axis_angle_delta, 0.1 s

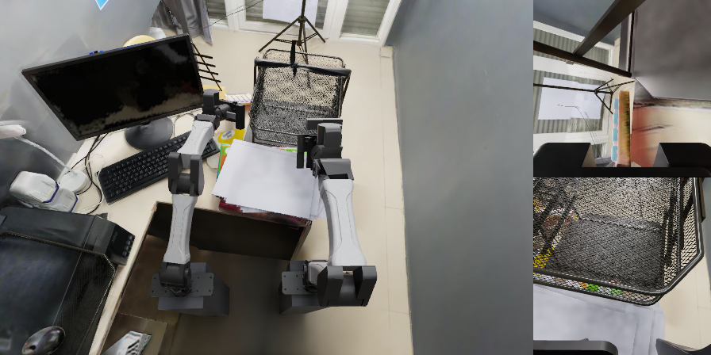R 334 -213 217, 73 0 -68, 0 -100 0, 74. L 706 69 52, 67 -58 -46, -55 4 -84, 16. Camera -121 -48 984, 46 -2 -89, -2 -100 1

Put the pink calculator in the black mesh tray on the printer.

right position: 0.0 0.0 0.0; rotation: 0.18 0.96 0.20 0.1
left position: 1.2 0.0 4.9; rotation: 0.01 -1.00 -0.05 8.0; gripper: 0.0
